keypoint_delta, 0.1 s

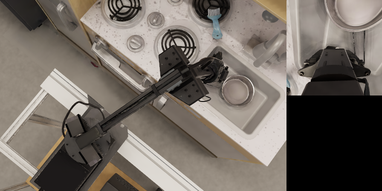R 211 888 241, 17 92 35, -42 39 -82, 44. Camera 842, 0 99 17, 100 0 0

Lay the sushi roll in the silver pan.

R502500502505495504503501497
